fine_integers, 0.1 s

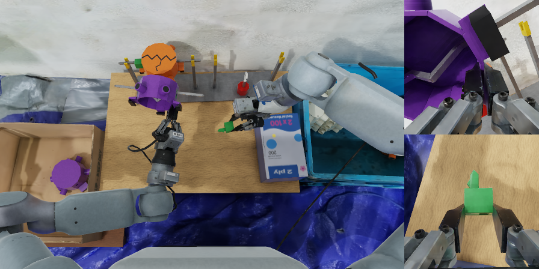R 410 -79 369, -11 51 -85, 98 21 0, 29. L 473 96 400, 99 -14 5, -10 -88 -46, 4. Camera 143 1 1184, 28 1 -96, 0 -100 -2
41048,-7905,36880,-16760,-20819,-4812,2865,47264,9553,39978,-19115,6170,-20919,353

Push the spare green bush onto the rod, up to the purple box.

44972,-8006,41870,-19404,-19183,-5832,0,47260,9552,39971,-19110,6154,-20935,0
